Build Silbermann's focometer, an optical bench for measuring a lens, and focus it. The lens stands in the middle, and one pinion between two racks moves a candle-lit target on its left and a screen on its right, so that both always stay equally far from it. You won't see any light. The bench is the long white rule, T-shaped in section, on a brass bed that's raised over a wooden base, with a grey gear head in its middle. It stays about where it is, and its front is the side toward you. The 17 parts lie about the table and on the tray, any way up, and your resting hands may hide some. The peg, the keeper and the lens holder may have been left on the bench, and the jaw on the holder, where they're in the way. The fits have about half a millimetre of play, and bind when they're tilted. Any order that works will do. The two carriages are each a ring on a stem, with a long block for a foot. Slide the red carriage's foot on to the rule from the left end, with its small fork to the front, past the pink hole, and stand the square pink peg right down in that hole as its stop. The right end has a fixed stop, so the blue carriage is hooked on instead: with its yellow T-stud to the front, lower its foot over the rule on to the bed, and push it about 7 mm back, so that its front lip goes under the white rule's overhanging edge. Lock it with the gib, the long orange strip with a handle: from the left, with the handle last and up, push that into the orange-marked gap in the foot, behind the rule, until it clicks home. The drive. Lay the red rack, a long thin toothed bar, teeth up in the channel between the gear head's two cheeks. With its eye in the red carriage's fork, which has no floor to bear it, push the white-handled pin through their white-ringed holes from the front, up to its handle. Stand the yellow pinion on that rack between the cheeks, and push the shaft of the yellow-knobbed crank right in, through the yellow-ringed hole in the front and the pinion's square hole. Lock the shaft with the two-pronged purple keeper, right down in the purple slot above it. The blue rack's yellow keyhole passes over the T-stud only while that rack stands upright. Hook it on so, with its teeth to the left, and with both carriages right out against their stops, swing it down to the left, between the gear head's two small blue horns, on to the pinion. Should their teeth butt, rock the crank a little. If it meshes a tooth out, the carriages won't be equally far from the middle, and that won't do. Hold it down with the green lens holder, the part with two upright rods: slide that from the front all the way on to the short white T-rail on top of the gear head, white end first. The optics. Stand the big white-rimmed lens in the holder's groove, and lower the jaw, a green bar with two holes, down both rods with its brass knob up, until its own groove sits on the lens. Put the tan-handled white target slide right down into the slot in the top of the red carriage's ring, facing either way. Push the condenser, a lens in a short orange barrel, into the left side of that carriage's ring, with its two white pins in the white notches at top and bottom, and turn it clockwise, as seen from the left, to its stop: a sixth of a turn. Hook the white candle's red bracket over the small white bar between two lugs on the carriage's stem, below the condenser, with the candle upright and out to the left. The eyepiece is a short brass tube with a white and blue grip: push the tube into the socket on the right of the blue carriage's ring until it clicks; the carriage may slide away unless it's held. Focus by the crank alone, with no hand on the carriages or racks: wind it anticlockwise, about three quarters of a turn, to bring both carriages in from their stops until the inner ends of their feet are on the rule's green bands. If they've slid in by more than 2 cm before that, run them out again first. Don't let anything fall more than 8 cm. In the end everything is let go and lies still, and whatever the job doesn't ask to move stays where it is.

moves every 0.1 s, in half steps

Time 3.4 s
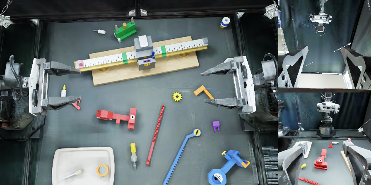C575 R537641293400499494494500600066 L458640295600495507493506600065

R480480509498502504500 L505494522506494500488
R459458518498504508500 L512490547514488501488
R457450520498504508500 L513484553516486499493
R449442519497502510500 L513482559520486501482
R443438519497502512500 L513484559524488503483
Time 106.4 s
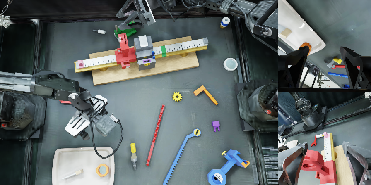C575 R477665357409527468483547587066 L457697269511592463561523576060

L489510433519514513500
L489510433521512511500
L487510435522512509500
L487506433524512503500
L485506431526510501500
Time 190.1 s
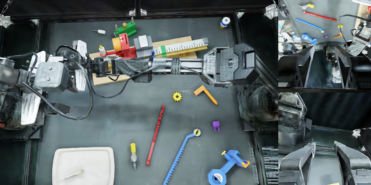C575 R424668317404526509503476597034 L458630281559580495502504600038

R500540416495496488500 L509470482491500488500
R501526436498496492500 L511476487494502492500
R503530434499496490500 L511482489496502494500
R507530434499496490500 L510484491498502494500
R510542420497494486500 L510486491498502494500
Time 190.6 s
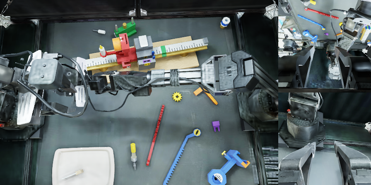C575 R425675304406534506499480598034 L458629281561579494501507600038

R507530436499494490500 L512488491498504496500
R509530432499492490500 L513488489498504496500
R514534431499492488500 L512488491498504496500
R516542423497492484500 L512488491498504496500
R511528438497494490500 L512488491
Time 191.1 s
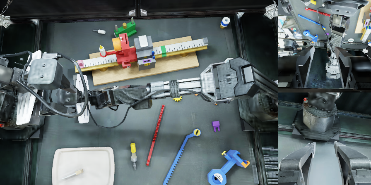C575 R427682291410543502494483598034 L458628280561579494501507600038

R513528433497492490500 L512488493
R517528433497492488500 L512488493
R522538425497490484500 L512488493
R517528437499492488500 L512488493
R519528433499492490500 L512488493
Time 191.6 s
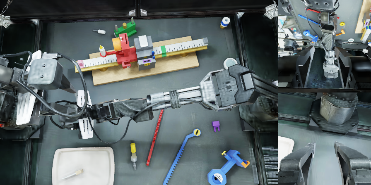C575 R430688279414551496488486598034 L458628280561579494501507600038

R522528431499490488500 L512488493
R528536419497488486500 L512488493
R521526437499490490500 L512490495
R523522439499490490500 L508496496
R527528433499490488500 L504498496
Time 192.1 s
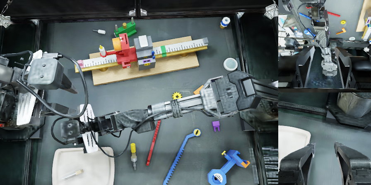C575 R435694267419558490481490598034 L459627280562578493502508600038

R534536426497488484500 L502498496
R525524437499490490500 L502498496
R527524437499490490500
R531528436499488488500
R538532430499486486500
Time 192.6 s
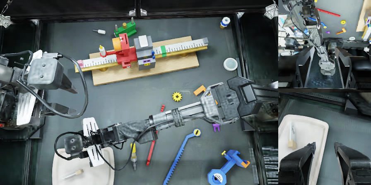C575 R441700255426566484474494596034 L459627280563578493502508600038

R531524440499488490500
R527518445498490492500
R524514455500492492500
R522516459500492492500
R520510459500492496500
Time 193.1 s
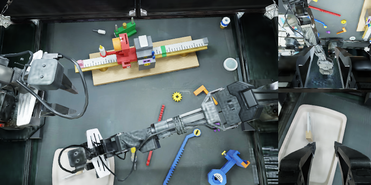C575 R446704246432571479468498595034 L459627280563578493502508600038

R516508463500492498500
R511504473500494498500
R511506477
R511504477500494498500
R511504473500494498500
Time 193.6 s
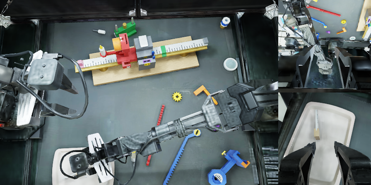C575 R448705242435572476466500594034 L459627280563578492502508600038

R511502473500494498500
R509502474
R505498482
R503496486
R503496488
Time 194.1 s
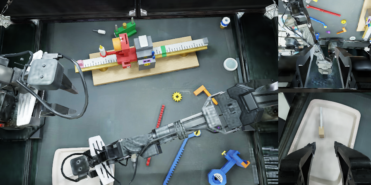C575 R449706240436573475465501594034 L459627280563578492502508600038

R500496492
R500498492
R503496488
R503498490
R500498492
R500496492
R503498490
R500496492
R500498492
R503498490
R503496490
R503496490
R502498492
R503496490
R500498492
R503498490
R503496490
R503496490
R503496490
R503496490
R502498492
R502498492
R500498494
R500498496
R500496496
R500498496
R496502494
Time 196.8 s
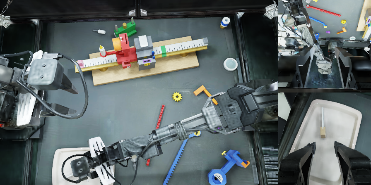C575 R449706239436573475464500593034 L459627280563578492502508600038

R492504492
R489506489500500504500
R487504487
R487504487
R487502487498498504500
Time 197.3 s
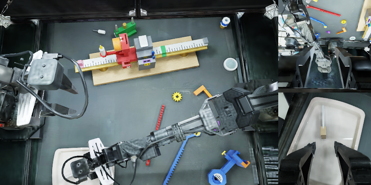C575 R448710238436573475464500593034 L459627280563578492502508600038

R489496489
R489498489
R486498491
R486500491
R484500491
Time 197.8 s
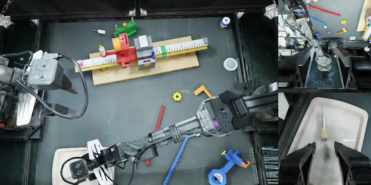C575 R447712237436572475463500593034 L459627280563578492502508600038

R485500489
R486500491
R486500491
R487500489
R487500489
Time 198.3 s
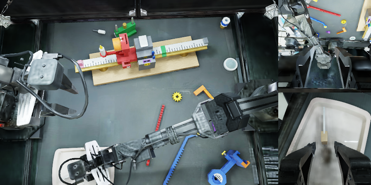C575 R445714236436572475463500593034 L459627280563578492502508600038

R487500489
R485500489
R487498489
R488494491
R492490494
